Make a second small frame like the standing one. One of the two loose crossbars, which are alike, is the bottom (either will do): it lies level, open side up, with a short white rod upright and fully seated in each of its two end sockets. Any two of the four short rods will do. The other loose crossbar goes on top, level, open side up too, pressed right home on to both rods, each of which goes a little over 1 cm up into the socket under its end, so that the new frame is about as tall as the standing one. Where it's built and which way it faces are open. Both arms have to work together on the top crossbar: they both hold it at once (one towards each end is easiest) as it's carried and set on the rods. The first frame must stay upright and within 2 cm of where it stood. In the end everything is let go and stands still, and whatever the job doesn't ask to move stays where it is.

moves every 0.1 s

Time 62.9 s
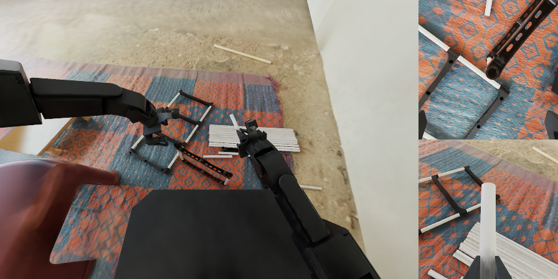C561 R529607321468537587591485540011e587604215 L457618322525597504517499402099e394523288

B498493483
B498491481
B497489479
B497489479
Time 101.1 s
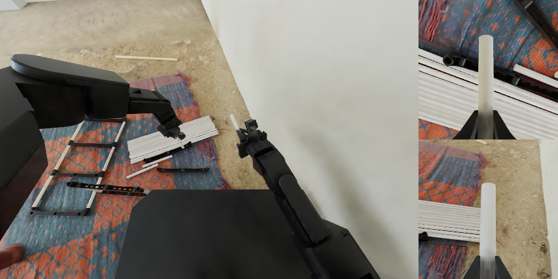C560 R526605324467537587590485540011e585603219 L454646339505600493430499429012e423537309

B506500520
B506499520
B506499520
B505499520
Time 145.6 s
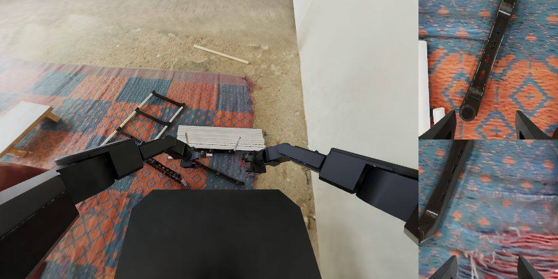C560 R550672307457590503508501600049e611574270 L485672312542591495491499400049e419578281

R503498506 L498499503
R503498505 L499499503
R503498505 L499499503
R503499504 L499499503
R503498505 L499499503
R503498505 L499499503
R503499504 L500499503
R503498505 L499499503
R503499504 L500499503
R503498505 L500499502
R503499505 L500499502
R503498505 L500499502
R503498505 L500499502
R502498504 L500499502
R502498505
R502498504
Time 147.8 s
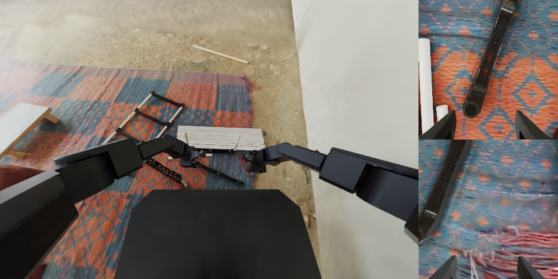C560 R551671307457590503508500600049e612574270 L485672312542591495491499400049e419578280

R501499503 B495520480
R501499502 B495520480
B495520480
B495520480
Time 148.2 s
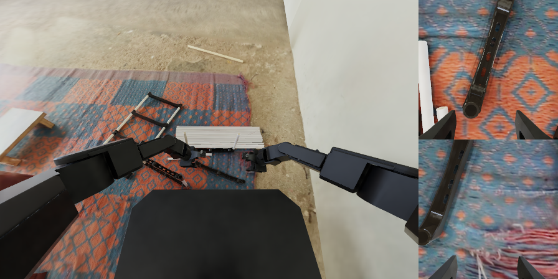C560 R551671308457590503508500600049e612574270 L485672312542591495491499400049e419577280

B495520480
B494520480
B494520480
B494520480
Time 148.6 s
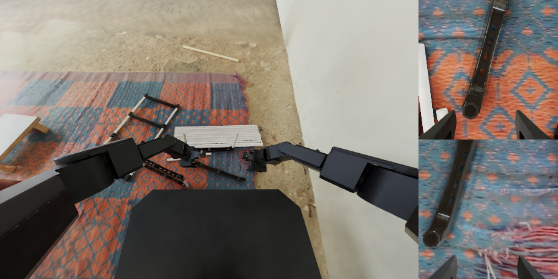C560 R550672310457590503508500600049e610574272 L483672313542591495491499400049e418578281

B494520480
B495520480
B495520480
B495520480
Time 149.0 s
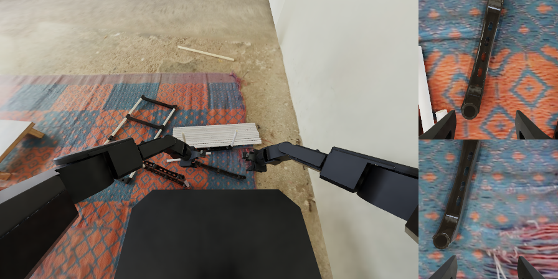C560 R548674309457590504509500600049e608576271 L481674314542591495490499401049e416580283

B495520480
B494520480
B494520480
B494520480
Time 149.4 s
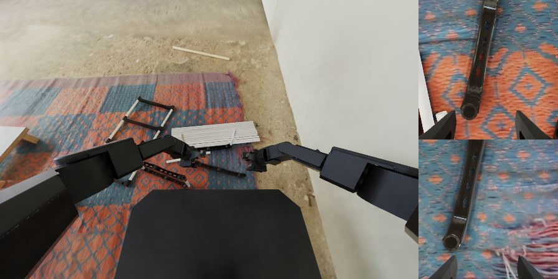C560 R550669304457590504508500600049e610572266 L483670308542591495490499400049e418576277

B494520480
B495520480
B495520480
B495520480
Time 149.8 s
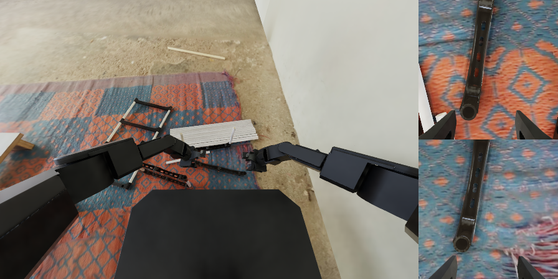C560 R548672309457590503508500600049e608575271 L481673313542591495491499400049e415579281

B494520481
B494520481
B494520480
B494520480
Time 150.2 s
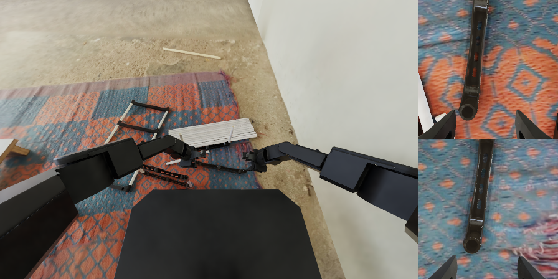C561 R551671306457590503508500600049e612574268 L484672310542591495491499400049e419578279

B495520480
B495520480
B495520480
B494520480
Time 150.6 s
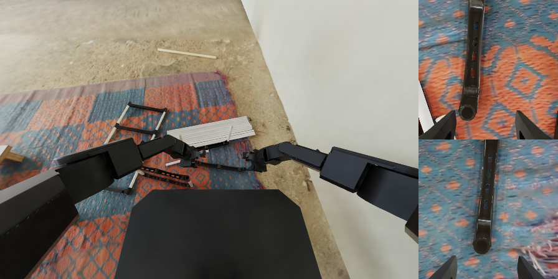C560 R550673307457590503508500600049e611575269 L483674310542591495491499400049e418579279

B494520480
B494520480
B494520480
B494520480
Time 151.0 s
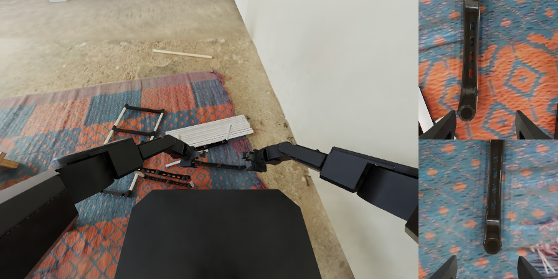C560 R554669309457590503508500600049e614572271 L487670313542591495491499400049e422576281

B495515486
B497510491
B498505496
hold
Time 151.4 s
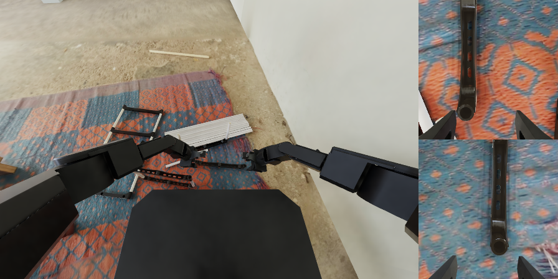C561 R555674309457590503508500600049e615577271 L488675312542591495491499400049e423580281

hold
hold
R499513505500501500494 L498512509500501500495
R499523509500502500494 L497521516500502500495
R500522508 L494520515500501503500
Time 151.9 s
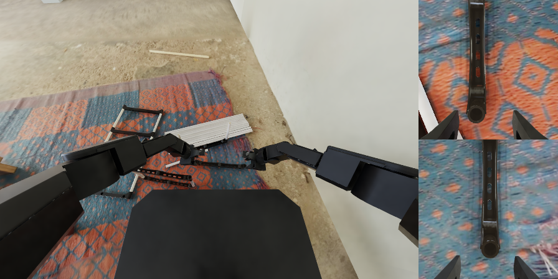C561 R555677312456590505511500599043e613578272 L488678316544590495490500400044e427580283

R498520502 L497520508
R501520500500500499500 L496522502
R501522500 L495523502499500503500
R499516498 L498515501
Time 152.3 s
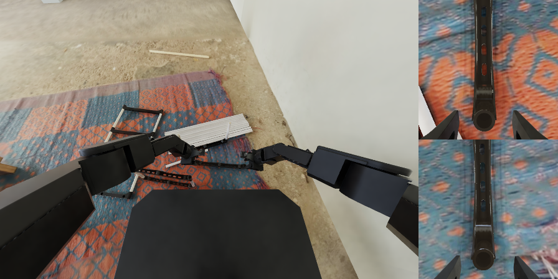C561 R555683313456590506512500599043e608580274 L487684318543590495490499401044e434581286

R499513497 L499512502
R500512497 L499511500
R499513497 L499512499
R497512497 L501511498
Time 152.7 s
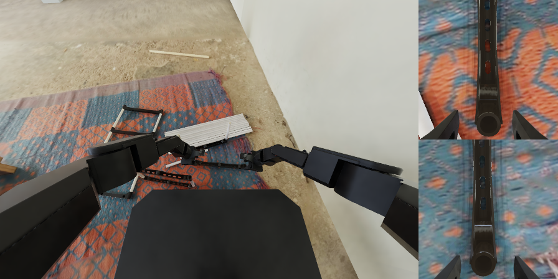C561 R555686313456590506512500599043e605582275 L487687319543590495490499400044e438582287

R497511497 L500512498
R499511497 L500512498
R499510498 L500510497
R499507498 L500507497
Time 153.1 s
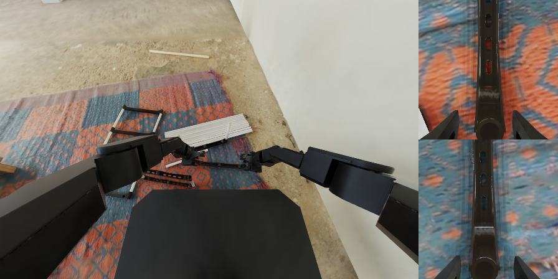C561 R555689313456590505513500599043e603583276 L487690319543590495490499400044e442582288

R497504498 L500504497
R497503498 L500504497
R497503498 L501503497
R497503498 L501503497
R497503498 L501503497
R498503498 L502503497
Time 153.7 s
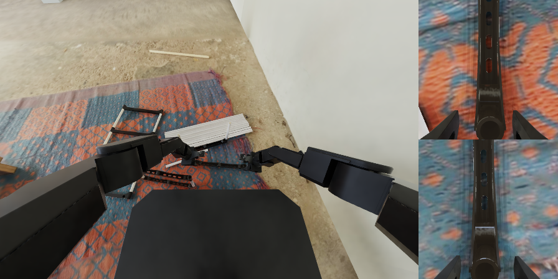C561 R555689312457590505512500599043e602583276 L486690319543590495491499400044e442582288

R497502498 L502503497
R499502499 L502503497
R499502499 L502503497
R499502499 L502503497
R499502499 L501503498
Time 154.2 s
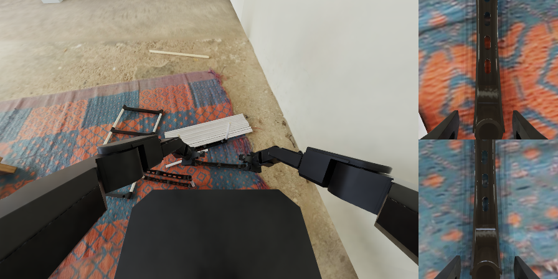C561 R555689312457590505512500599043e602583276 L487690319542591495490499401044e443583288

R499502499 L501502498
L500502499
L500501499
L499502499
L500501499
L500501499
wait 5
R500500500500500500460 L500501499500500500460
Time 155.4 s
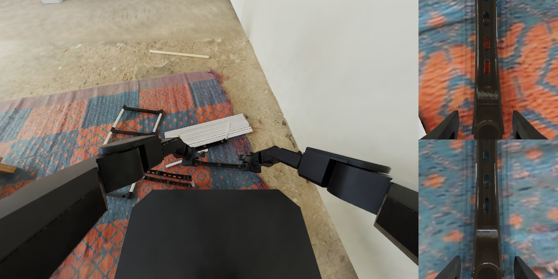C561 R555690312457590505511500599036e602583276 L487690318542591495490499401037e443583288

R500500500500500500460 L500501499500500500460
R500500500500500500471 L500501499500500500470
R499500500500500500483 L500501499500500500483
R499500500500500500483 L500501499500500500483
R500500500500500500483 L500501499500500500483
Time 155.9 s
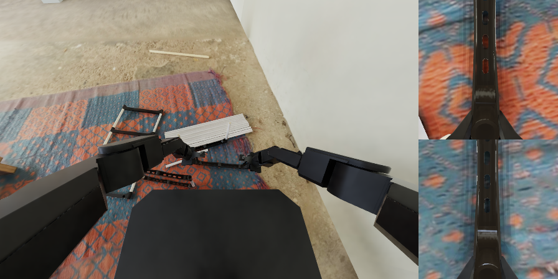C561 R555690312457590505511500599018e603583276 L487690319542591495490499401018e442582288

R500482500 L500483499
R500464501 L500466499
R500451502 L499452501501500496490
R499449504502500503490 L499450503501501496490
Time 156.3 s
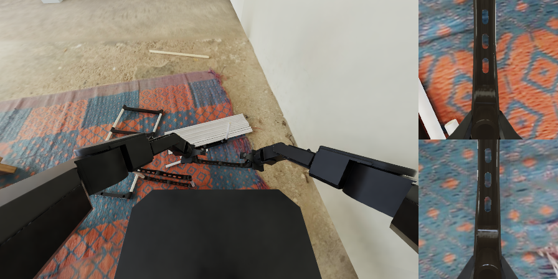C561 R555679311460591503510501599018e611578273 L487679317540592494490498401018e430580286

R500449505502501503490 L499450504501501497490
R500448506502501502490 L499449506
R500447508502500502490 L499448507502500498490
R500447507502500502490 L498449506
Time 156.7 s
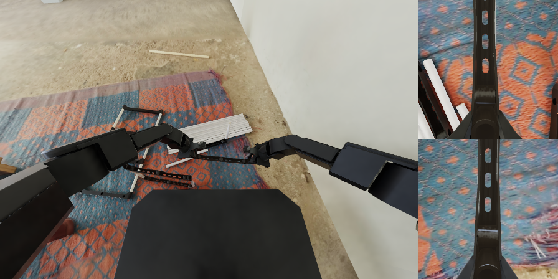C561 R555661311459591502510502599018e621571270 L487661317540591493489497401018e419575283

R500447507502501502490 L499449506502500498490
R500447505502501502490 L499449505502501498490e477477502
R500447506503500502490 L499449506503501498490e478476503
R500447506503500502490 L498449505503501499490
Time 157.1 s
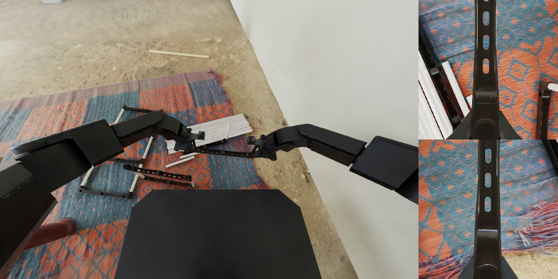C561 R555643312459591503511502599018e628564268 L487643319541591494490498401018e411568284

R500449504 L498451502
R500449504 L498452502
R500465505 L498468504
R500482505503500502490 L498486504
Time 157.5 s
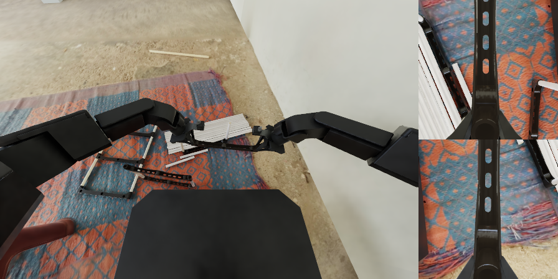C561 R555629313459591504511500599018e632557268 L487629319541591495490499401018e407562284

R500495501 L498498500
R500496499 L497499499
R499496499 L498499499
R499496499 L497499499
R500496499 L497499499
R499496499 L497499499
R499496499 L497499499
R500496499 L497499499
R500497499 L498499499
